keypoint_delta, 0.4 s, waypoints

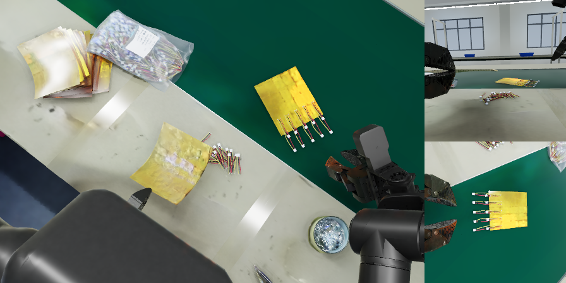R 277 1057 185, -21 87 45, 91 0 42, 23. L -142 1050 111, 58 17 79, -12 99 -12, 1. Camera 1164, 0 98 21, 100 0 0

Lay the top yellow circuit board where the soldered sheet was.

R500500500496500498504500502 L580519444572502411573511409
